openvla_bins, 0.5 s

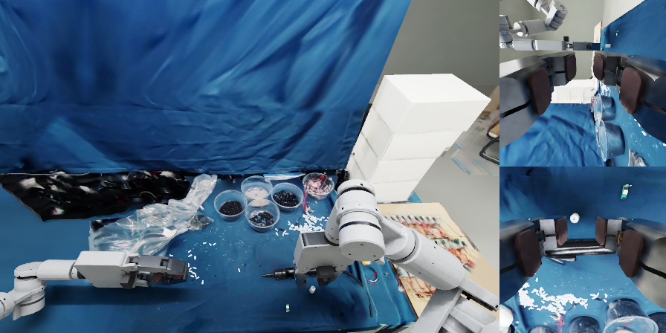R 198 369 764, -1 71 70, -100 2 -4, 51. L -192 310 702, 100 2 2, -3 71 70, 36. Base. Camera 864, 2 -72 -70

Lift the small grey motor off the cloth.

135 131 127 127 129 131 128 128 128 128 128 128 128 89 128 128 128
